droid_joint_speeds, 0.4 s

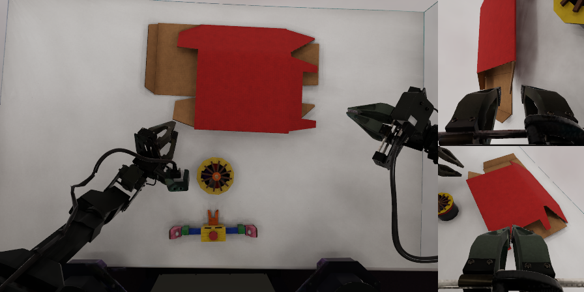R joints -23 3 26 -123 -65 69, 400 -281 233, 39 66 -64, 86 -50 0, 0. L joints -22 22 51 13 -42 67, 389 97 79, 71 -46 -53, -59 2 -81, 29. Camera 298 -4 854, 7 -1 -100, -1 -100 1

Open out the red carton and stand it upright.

[0.00, 0.01, 0.00, 0.00, 0.00, 0.00, 1.00, -0.01, 0.03, -0.02, -0.02, 0.00, 0.01, 0.57]
